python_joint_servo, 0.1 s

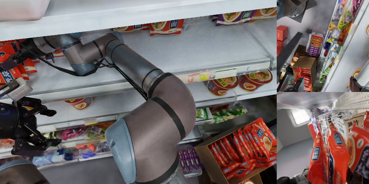R joints 130 -37 47 -149 -29 164, 447 545 99, -28 90 -33, 93 17 -32, 67. L joints 58 -148 127 -94 -104 28, 212 255 101, 23 -44 -87, 89 46 0, 87. Camera 73 1 511, 54 7 -84, 6 -100 -4
right.servo_j([2.264, -0.639, 0.816, -2.601, -0.513, 2.855])
right.gripper.move(0.067)
left.servo_j([1.004, -2.586, 2.211, -1.646, -1.813, 0.486])
left.gripper.move(0.087)

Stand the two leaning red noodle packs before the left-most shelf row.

right.servo_j([2.261, -0.627, 0.799, -2.594, -0.506, 2.853])
right.gripper.move(0.029)
left.gripper.move(0.088)
